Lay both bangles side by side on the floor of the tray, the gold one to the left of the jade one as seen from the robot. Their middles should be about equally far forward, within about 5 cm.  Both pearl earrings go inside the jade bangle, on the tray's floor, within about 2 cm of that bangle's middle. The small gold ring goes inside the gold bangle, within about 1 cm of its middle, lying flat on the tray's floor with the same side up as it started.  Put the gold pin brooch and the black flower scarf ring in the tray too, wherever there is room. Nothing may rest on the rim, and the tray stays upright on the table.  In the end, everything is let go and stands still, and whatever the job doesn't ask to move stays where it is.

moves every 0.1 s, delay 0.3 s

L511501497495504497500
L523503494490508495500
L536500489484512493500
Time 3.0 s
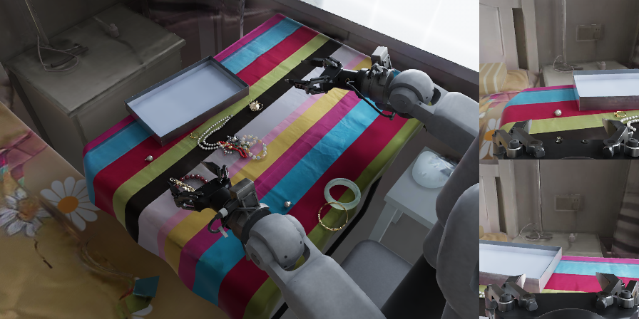C552 R532683469418524551552498585088e665680376 L467689391438530572576502565088e570678266

L547502486479516490500e404440436
L551497486480518491500e358395428
L560507480474523490500e348367447
L573513472473527490500e381369471
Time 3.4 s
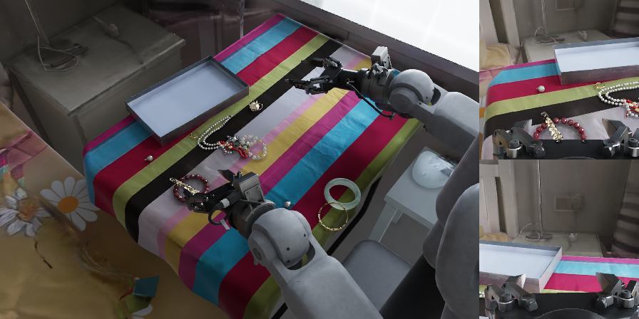C552 R532683469418524551552498585088e665680376 L478691388450548573584503555088e561671259

L574513465475529491500e416382490
L566508469487528495495
L565505479497528495495
L565507479504528496493
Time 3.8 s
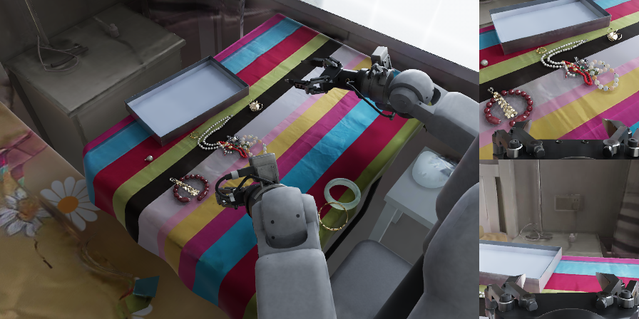C552 R532683469418524551552498585088e665680376 L502693383481572567597501526088e519635242

L562506480509527496495
L558510477508524496494
L550509480508521496500
L535507485506515497500
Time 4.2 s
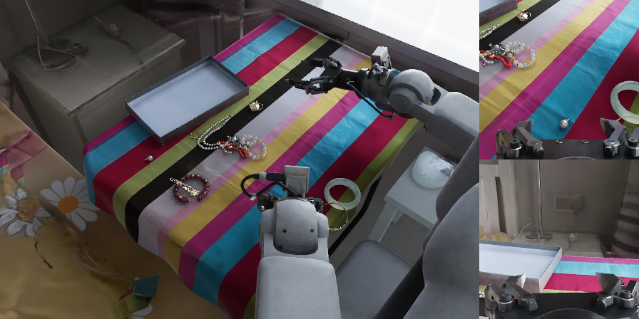C552 R532683469418524551552498585088e665680376 L529694375513572568599496485082e512612238

L522507489503510498500
L510504495501505499500
L503502499
L500501500
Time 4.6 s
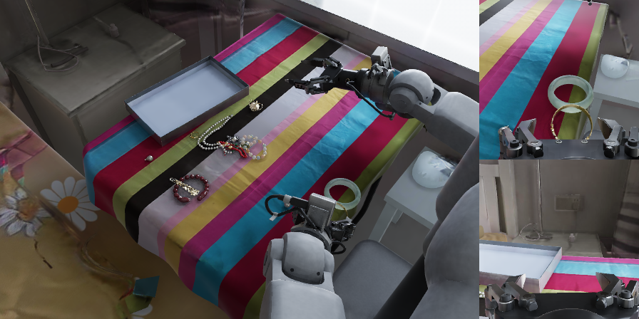C552 R532683469418524551552498585088e665680376 L547696369535563569591496458078e513607236

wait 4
L503510505
L506520510
L507524512
L507525512
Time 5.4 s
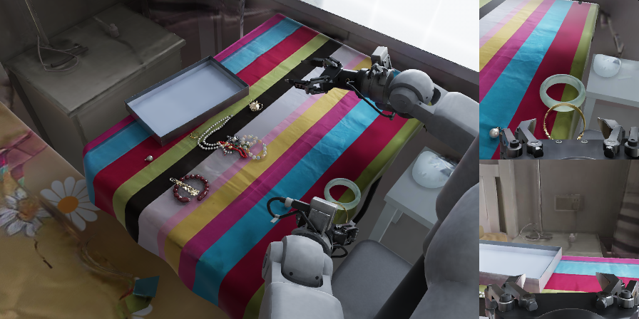C552 R532683469418524551552498585088e665680376 L549697368537563568589495455078e513609237

L505519509
L503512506
L500506503500499500495
L500502501500499500495
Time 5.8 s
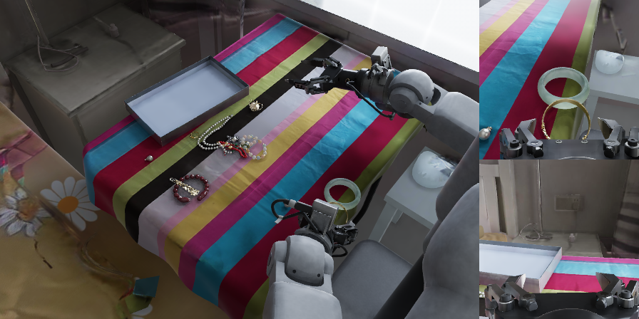C552 R532683469418524551552498585088e665680376 L551706373538563568589495455078e514621239

L500501500500500500490
L501501499500500500490
L500500500500500500490
L500500500500500500490
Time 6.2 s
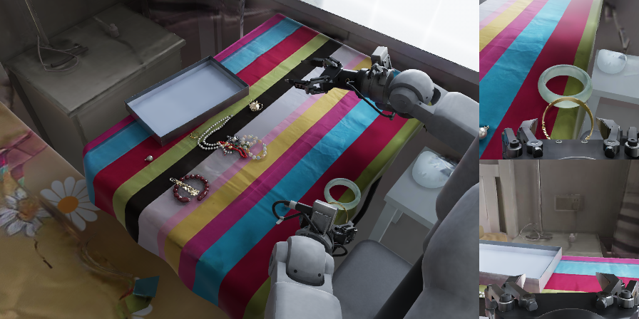C552 R532683469418524551552498585088e665680376 L552708374537563569590495456073e514624240

L500500500500500500490
L500500500500500500490
L500500500500500500495
L500500500500500500495
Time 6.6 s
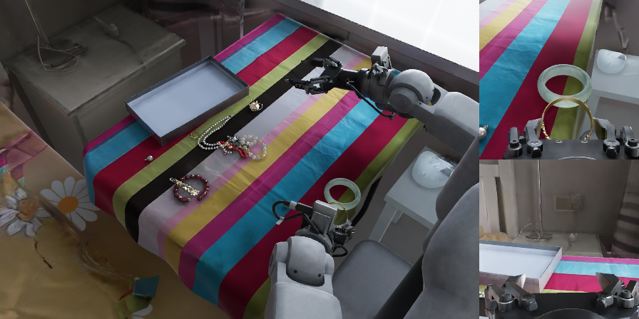C552 R532683469418524551552498585088e665680376 L552708374537563569590495456063e514624240

L500500500500500500495
L500500500500500500505
hold
hold
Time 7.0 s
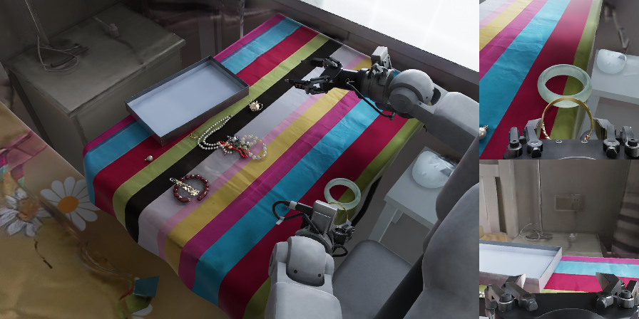C552 R532683469418524551552498585088e665680376 L552708374537563569590495456063e514624240

L493487506
L486474512
L466467529499495501500
L453469540498490502500
L446478549498486502500
L443488550497484502500
L443494551497484501500
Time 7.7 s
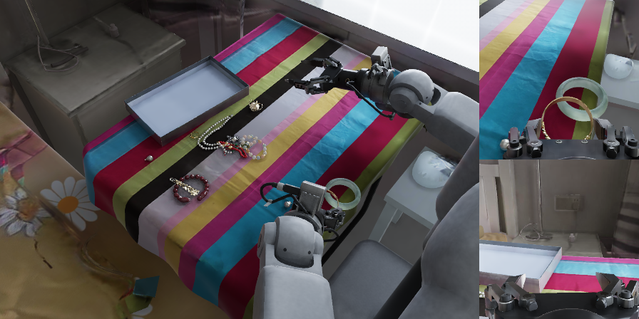C552 R532683469418524551552498585088e665680376 L543700381534565568592493461063e512626243

L442495551497484501500
L442497550496483502500e457480552
L441500547494484503500e455469556
L443500547494484503500
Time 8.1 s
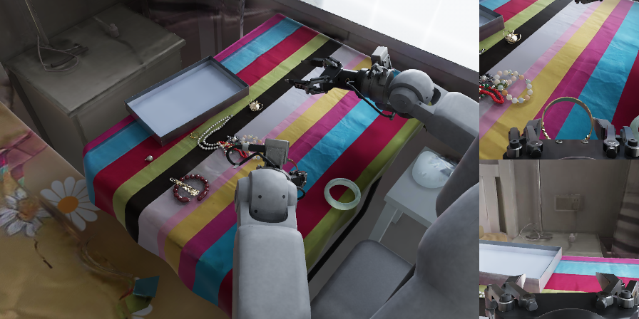C552 R532683469418524551552498585088e665680376 L522696400518569570598492482063e507638257

L441499548495484503500
L443499548495484502500
L441499547495483502500e484480562
L441499548495483502500e489480564
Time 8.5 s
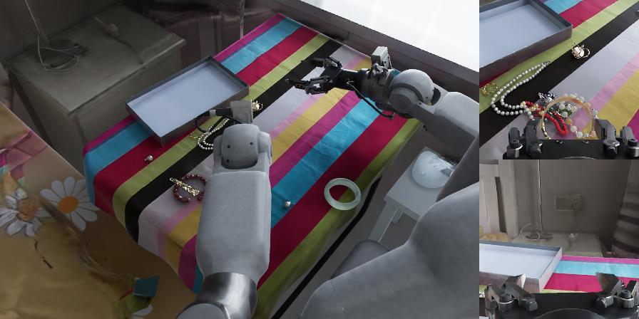C552 R532683469418524551552498585088e665680376 L499697419500574567600493508063e493631279

L440499547494484502500
L445498543495485502500
L449498539496485501500
L462500527497489501500e505483544
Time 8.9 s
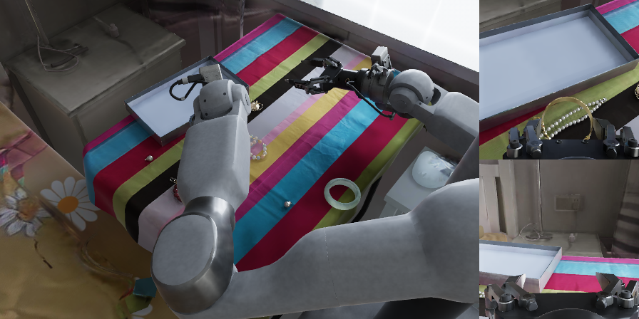C552 R532683469418524551552498585088e665680376 L477697438484579559595496531063e488624303

L472499518498492501500e504483532
L484499507498496501500
L493498502
L498499500
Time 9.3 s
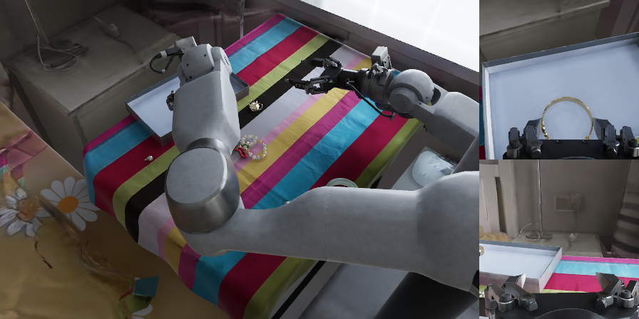C552 R532683469418524551552498585088e665680376 L461697452474582551588499547063e489620324

hold
hold
hold
hold
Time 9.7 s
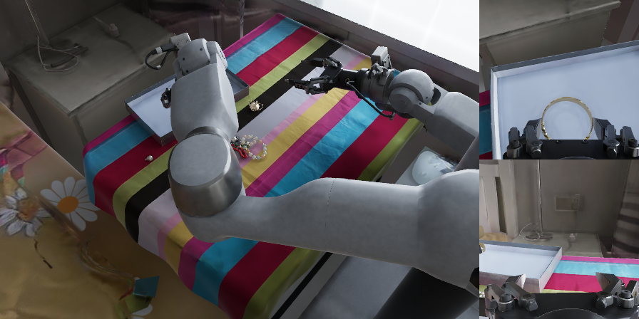C552 R532683469418524551552498585088e665680376 L458697453472582550587500549063e489618327

L500510501
L499521503
L498529502
L498530501e503498511
L498522500e501491510
L496513499
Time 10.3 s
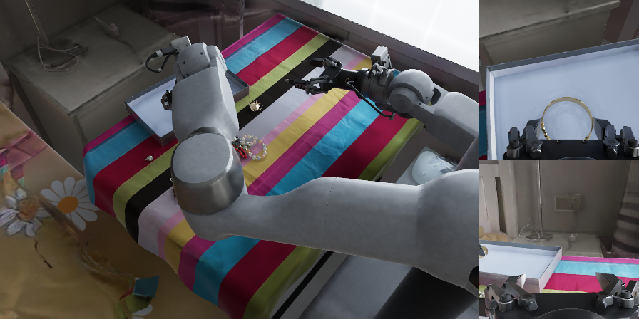C552 R532683469418524551552498585088e665680376 L458701454473582550587500548063e490619329

L496504500500500501514
L498502500500500501510
L499501500500500500506
hold
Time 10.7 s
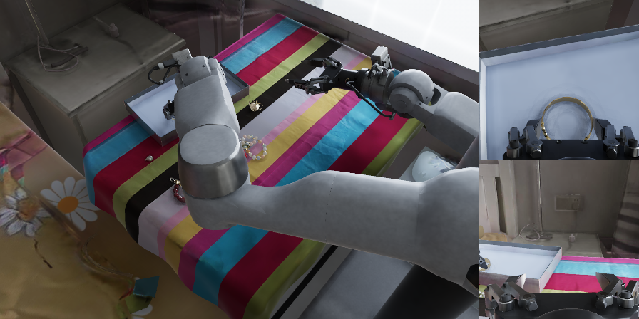C552 R532683469418524551552498585088e665680376 L457709455473582550587500549064e491618332

hold
hold
hold
hold
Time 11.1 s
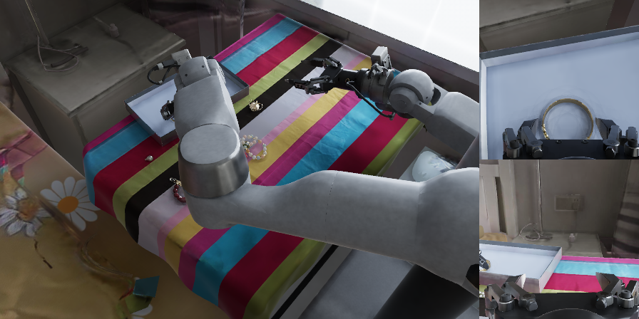C552 R532683469418524551552498585088e665680376 L457709455473582550587500549072e491618332

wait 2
L504486497
L508472494
L523464485502506500500
L537466475502511501500e483470460
L550482463501515501495e485471455
L557492461502517500495
L559501456501518499490
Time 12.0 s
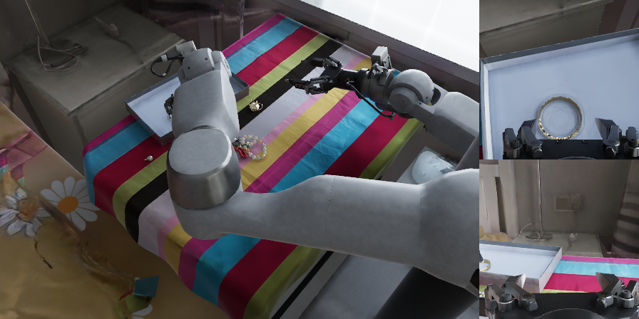C552 R532683469418524551552498585088e665680376 L463700450475582551589499545072e488614324

L559501457501517500490
L560500458502517500490
L561501458502518499490e500485464
L558501457501517500490e501484467
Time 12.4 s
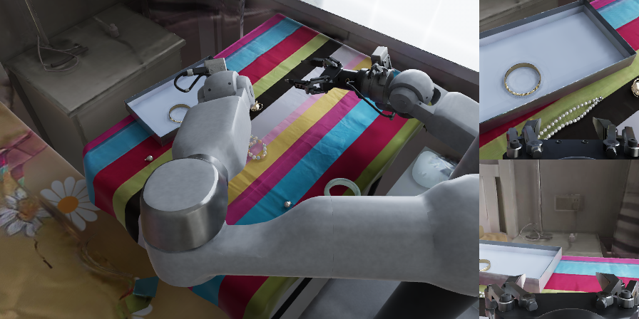C552 R532683469418524551552498585088e665680376 L484697434487581558597499523064e484606306

L557500456501517500490
L559500457501517499490
L557500457501517500492
L558499458502517500490
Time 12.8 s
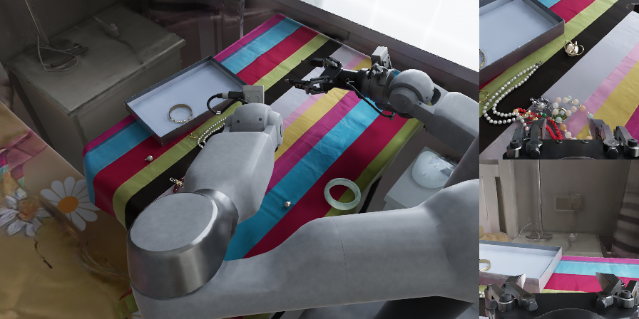C552 R532683469418524551552498585088e665680376 L507697418502579561600499498050e484602292

L558500456502517499492
L553500460501515499491
L547500465501513499494
L534499476501510499495
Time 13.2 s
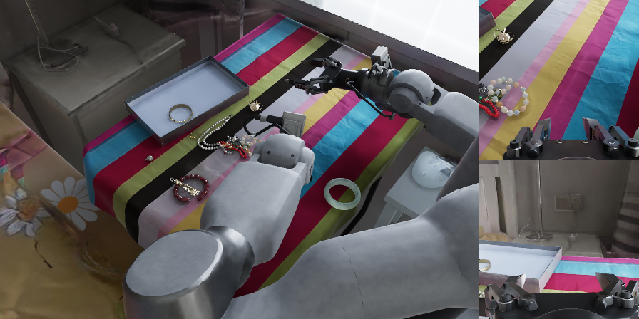C552 R532683469418524551552498585088e665680376 L530697401516578561596500474038e486600280

L523500482500506499500
L510499492
L504499497
hold
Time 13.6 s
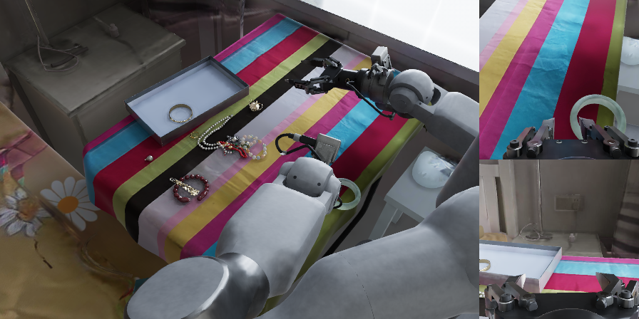C552 R532683469418524551552498585088e665680376 L547698389527577558591500458030e488600274

hold
L503509505
L505519510
L507527511
L507528511
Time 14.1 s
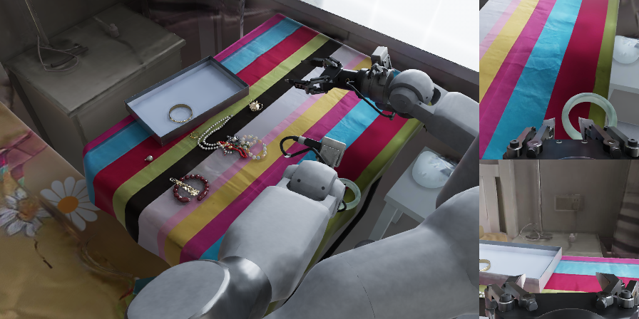C552 R532683469418524551552498585088e665680376 L548698388528577558590500457030e488600274

L505521508
L504515505
L501507503500500500493
L501503501500500500493
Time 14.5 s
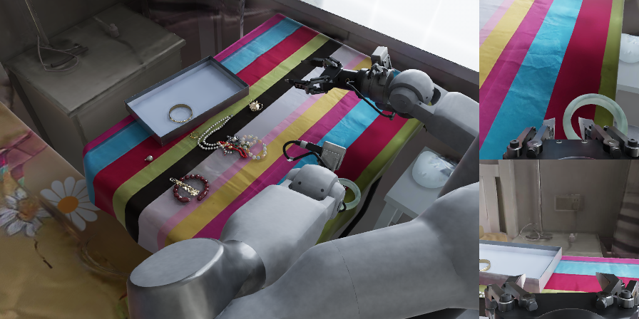C552 R532683469418524551552498585088e665680376 L551707393528577558590500456030e486605282

L500501500500500500486
L501501500500500500486
L501501500500500500488
L501501499499500500491
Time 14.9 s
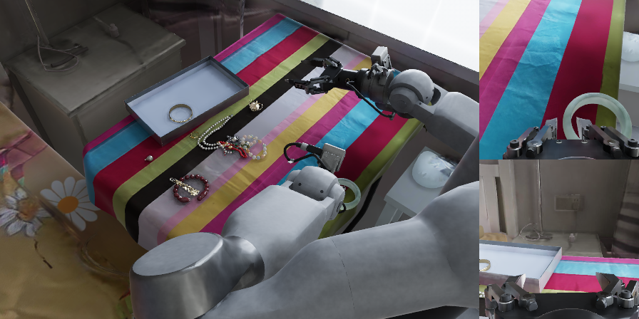C552 R532683469418524551552498585088e665680376 L551709394528577558590500456022e485607285

L501501499499500500492
L501501500500500500495
L501501500500500500495
hold
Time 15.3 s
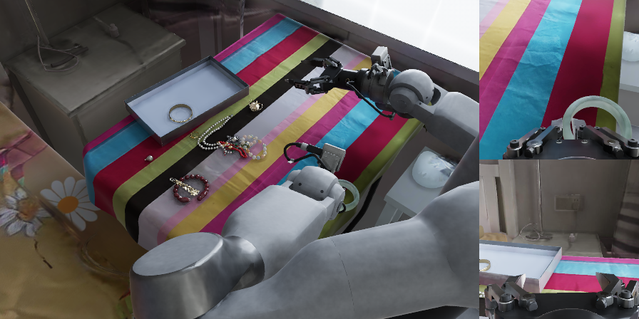C552 R532683469418524551552498585088e665680376 L551709394528577558590500457011e485607285

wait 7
L494489504
L489476509
L471465527501497501490
L459462538502494501490
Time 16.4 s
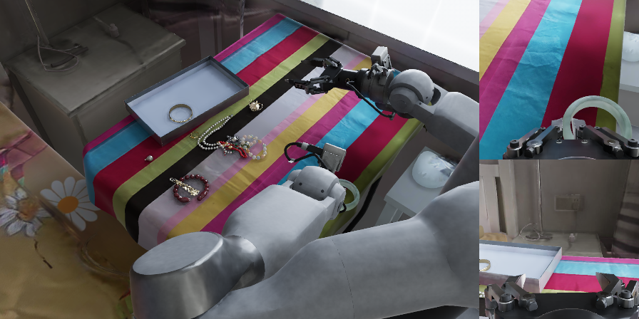C552 R532683469418524551552498585088e665680376 L551709394528577557590500456011e485606285

L448472547503491502490
L445483549502490501490
L444492549501490501490
L442495550501489502490
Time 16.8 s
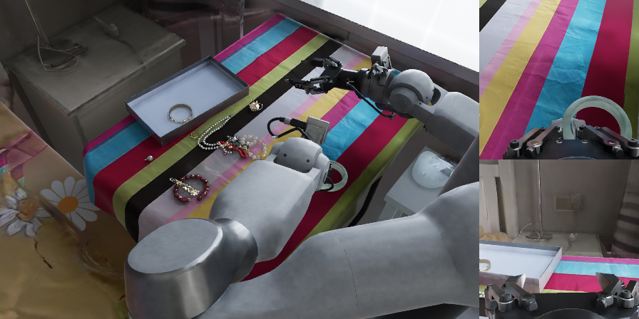C552 R532683469418524551552498585088e665680376 L541698403526577558592498461011e484601287

L444497549501488502490
L444496549502488501490
L445498547501488500490
L444498547501488501490
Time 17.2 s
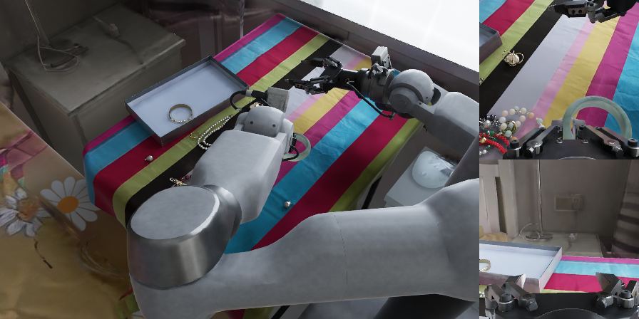C552 R532683469418524551552498585088e665680376 L520696421516577561597499475011e483601296

L444497548501489501490
L444497548501488501490
L443497547501488501490
L444497547501488501490
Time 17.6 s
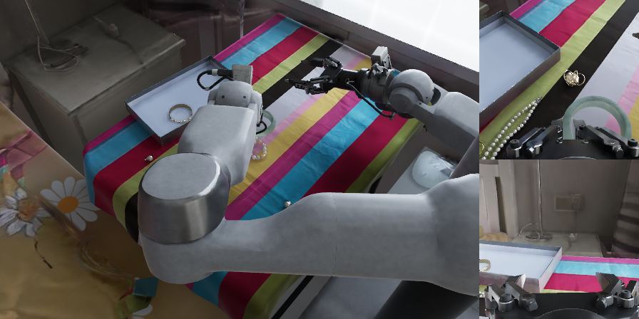C552 R532683469418524551552498585088e665680376 L499697440506577563600499491011e484603309

L448497542501489501490
L453496537501490500490e513500540
L465497526500493500490e511497531
L472495519500495502490
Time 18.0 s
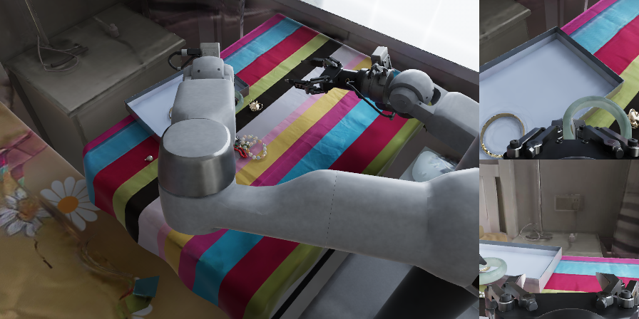C552 R532683469418524551552498585088e665680376 L479697458496577563600500506011e487606325

L484494510501497501490
L493496504
L497497501
L497497501
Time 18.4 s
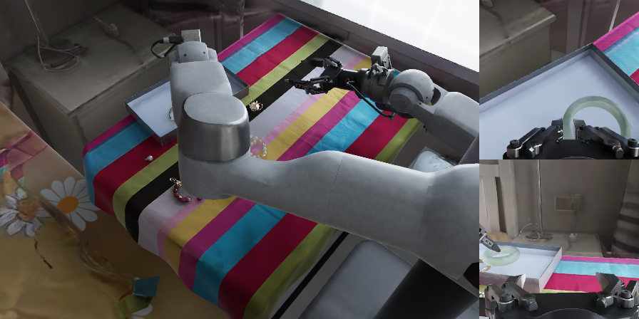C552 R532683469418524551552498585088e665680376 L468697467491577563599500515011e491606336

L498496501
L498496501
L498496501
L497496501
L497496501
L498497501
L498497501
L498497501
L498497501
L499498501
L499498501
L499498501
L499498501
L499498501
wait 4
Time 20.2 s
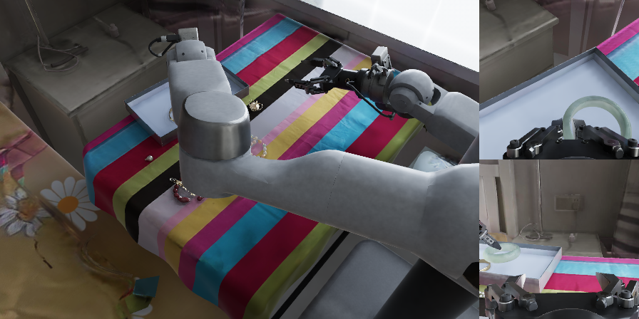C552 R532683469418524551552498585088e665680376 L466696467490577563599500516011e491607337

L500511503
L500522505
L501531502
L500532500
L499523499
L500517498
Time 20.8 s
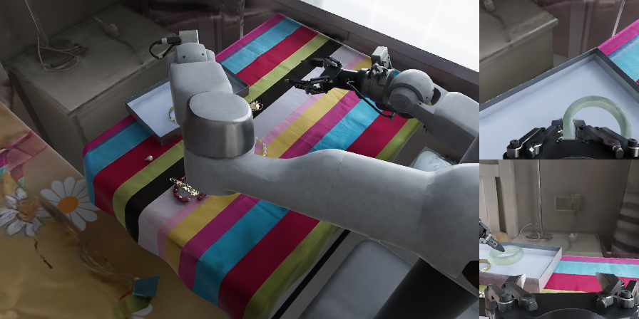C552 R532683469418524551552498585088e665680376 L466700470490576564599500516011e492609339

L499509498499500500515
L500506498499500500515
L500504499500500501512
L501504498
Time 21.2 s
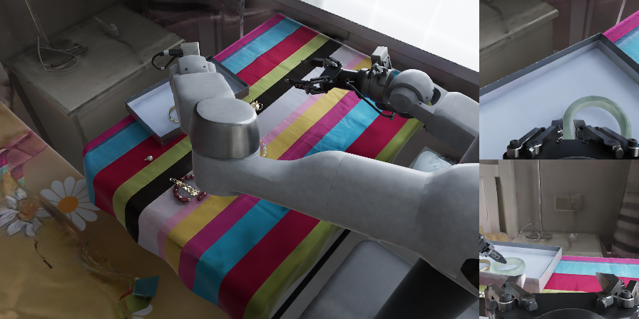C552 R532683469418524551552498585088e665680376 L466707470490577564599500516011e494613341

L502504497
L501504497
L499504497
L500504497
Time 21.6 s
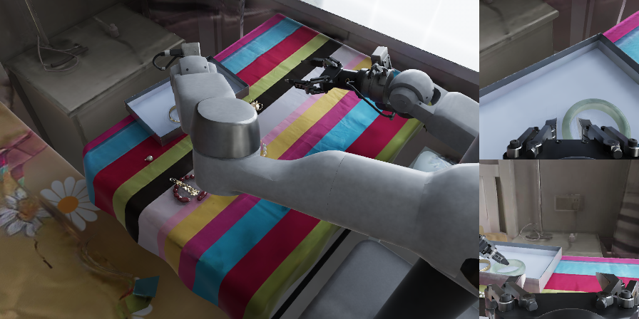C552 R532683469418524551552498585088e665680376 L466707470490576564599500516024e494613342

L500504497
L500504497
L500504497
L500504497
L500504498
L500502499
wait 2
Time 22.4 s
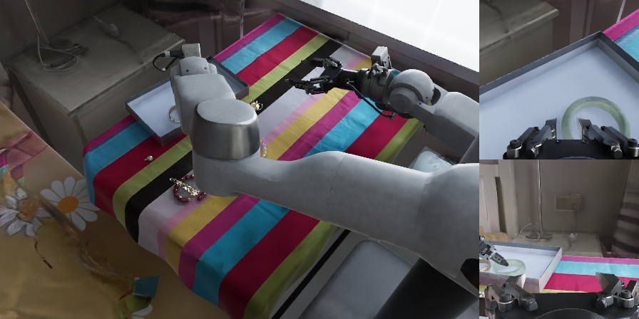C552 R532683469418524551552498585088e665680376 L466708470490576564599500516024e494613341

L500490492
L501480484
L494471468500503499500
L491469456500506499500
L478479445500507501500
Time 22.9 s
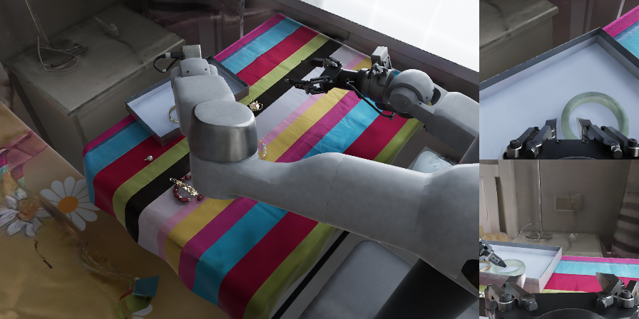C552 R532683469418524551552498585088e665680376 L466707467489577563599501516024e492612338

L476488445500509500500
L473497443500510500500
L468499444500510501500
L468501443500510500500
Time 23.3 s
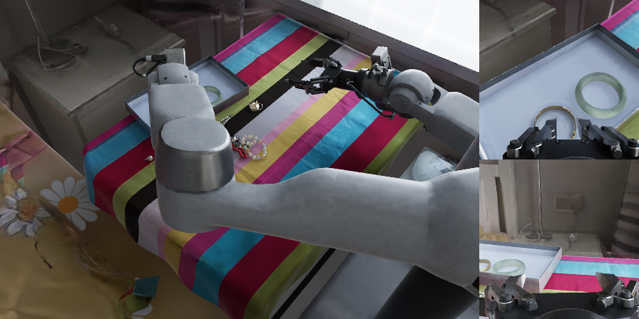C552 R532683469418524551552498585088e665680376 L461697449496577564600500507024e486603321

L467500444500509500500
L467500450499507501500
L472500457499506501500
L481498471500505501500e500506486
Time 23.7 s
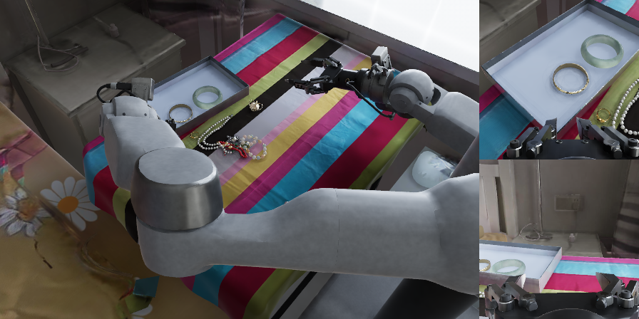C552 R532683469418524551552498585088e665680376 L451698426507576564600499490024e483599306

L484499478e500507488
L493499492
L498500498
hold
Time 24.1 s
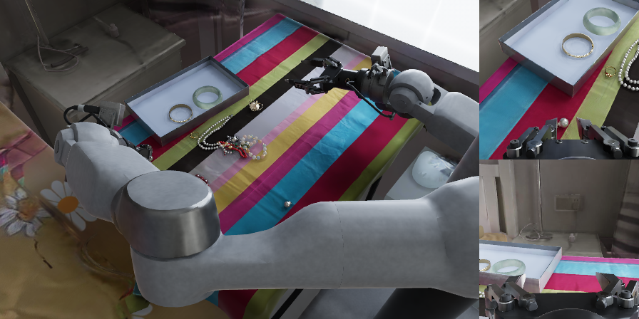C552 R532683469418524551552498585088e665680376 L442698411511577562598500482024e483599299

hold
L501501502499495499500
L501502503498489499500
L504503504498484499500
L505502505498481499500
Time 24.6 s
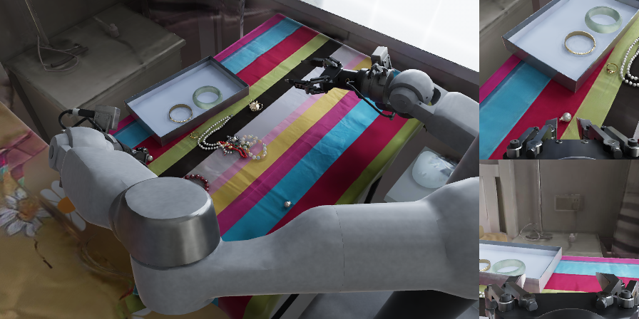C552 R532683469418524551552498585088e665680376 L441698409511577563598500482024e483600298

L507502506498481498500
L509504506497482497500
L508505505497482498500
L507504506497481498500
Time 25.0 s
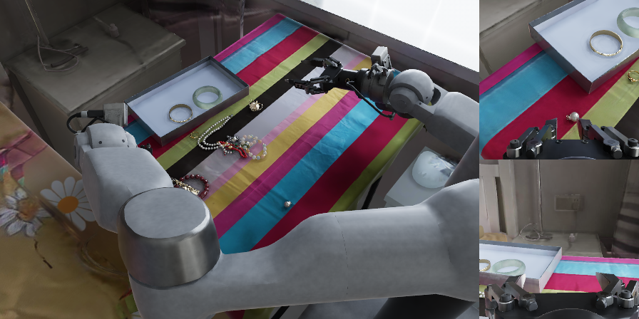C552 R532683469418524551552498585088e665680376 L439699410495580560600499509024e483600294

L508505506497481498500
L508505507497482498500
L509505507497483498500e499498517
L506505507497482499500e499496521
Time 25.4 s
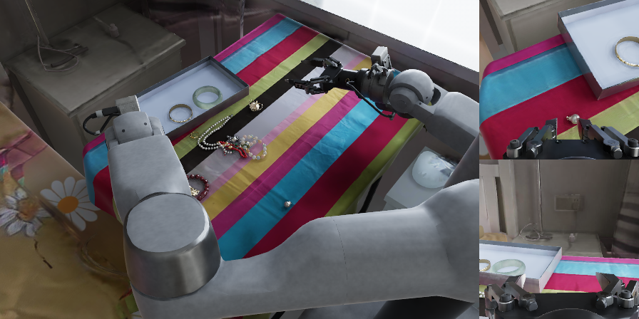C552 R532683469418524551552498585088e665680376 L440701411480583553592498538024e484602294

L504504506497483500500
L504504506498484499500
L503509506498487498500
L502513506498489499500
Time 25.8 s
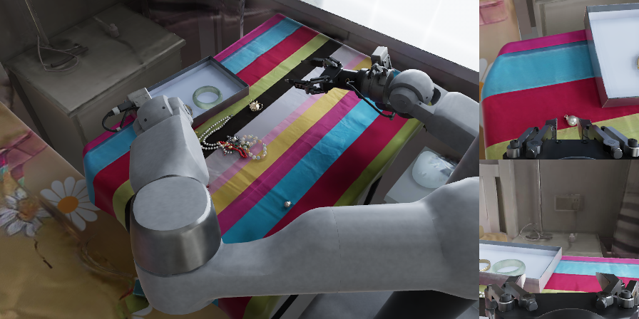C552 R532683469418524551552498585088e665680376 L441704413468585541578499562024e483604300

L499513504499493500500e501502517
L500513504e501500511
L497507500500500500495
L498501501500500500495
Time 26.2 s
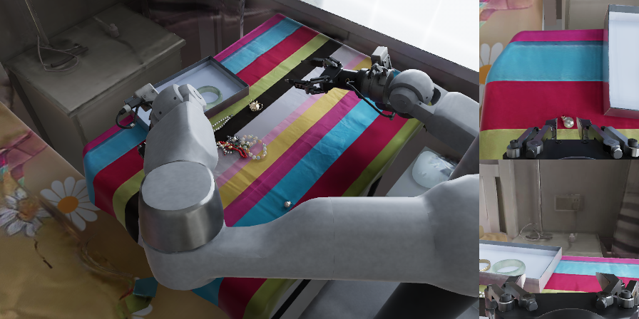C552 R532683469418524551552498585088e665680376 L442707415462587533566500575024e484606307

L500501500500500500495
L500501500500500500495
L500501500500500500495
L500501500499500500495
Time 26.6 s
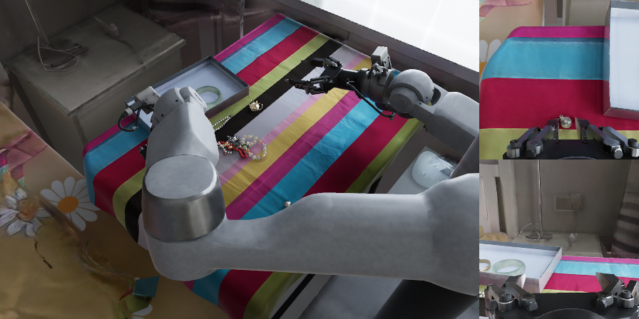C552 R532683469418524551552498585088e665680376 L441709415462587533565500576020e484606309

L500501499499500500495
L501500500500500500495
L501500500500500500495
L501500500500500500495
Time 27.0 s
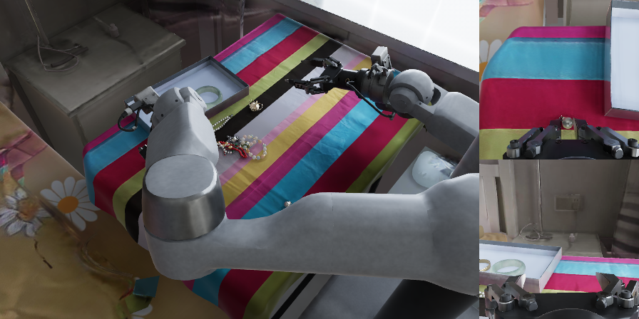C552 R532683469418524551552498585088e665680376 L441710415462587533565500576015e484606310

L500500500500500500495
L500500500500500499508
hold
hold
